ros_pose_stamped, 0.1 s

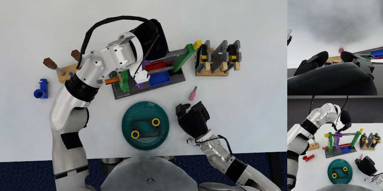R 238 -178 36, 65 -37 -66, 49 87 0, 28, tips -12 63 125, -13 99 122, -48 41 56. L 365 3 236, 28 19 -94, 21 -97 -13, 28, tips 9 58 124, 10 95 131, 47 35 55. Camera 155 15 692, 20 -1 -98, -3 -100 1
right_pose: {position: {x: 0.2379, y: -0.1777, z: 0.0363}, orientation: {x: 0.230, y: 0.882, z: -0.103, w: 0.398}}
right_gripper: {position: 0.0279}
right_thumb: {thumb_x: -0.0125, thumb_y: 0.0632, thumb_z: 0.1248}
right_index: {index_x: -0.0130, index_y: 0.0991, index_z: 0.1222}
right_middle: {middle_x: -0.0482, middle_y: 0.0409, middle_z: 0.0558}
left_pose: {position: {x: 0.3654, y: 0.0034, z: 0.2363}, orientation: {x: -0.981, y: -0.097, z: -0.149, w: 0.081}}
left_gripper: {position: 0.0281}
left_thumb: {thumb_x: 0.0087, thumb_y: 0.0585, thumb_z: 0.1238}
left_index: {index_x: 0.0099, index_y: 0.0946, index_z: 0.1307}
left_middle: {middle_x: 0.0470, middle_y: 0.0351, middle_z: 0.0550}

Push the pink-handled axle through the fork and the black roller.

right_pose: {position: {x: 0.2379, y: -0.1776, z: 0.0363}, orientation: {x: 0.230, y: 0.882, z: -0.103, w: 0.398}}
right_gripper: {position: 0.0342}
right_thumb: {thumb_x: -0.0124, thumb_y: 0.0640, thumb_z: 0.1247}
left_pose: {position: {x: 0.3662, y: 0.0062, z: 0.2296}, orientation: {x: -0.980, y: -0.101, z: -0.149, w: 0.081}}
left_gripper: {position: 0.0032}
left_index: {index_x: 0.0101, index_y: 0.0951, index_z: 0.1308}
